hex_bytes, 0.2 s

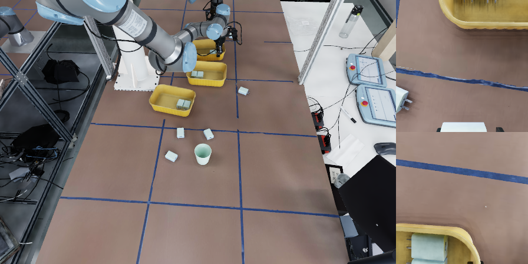R 121 962 1282, -1 99 11, 10 11 -99, 8. L 113 931 1571, 0 100 1, -100 0 -7, 62. Camera 1017, -1 82 57, 100 1 0

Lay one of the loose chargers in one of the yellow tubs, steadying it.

7FF804804800800800FF57FF7FF806805802BED7F9
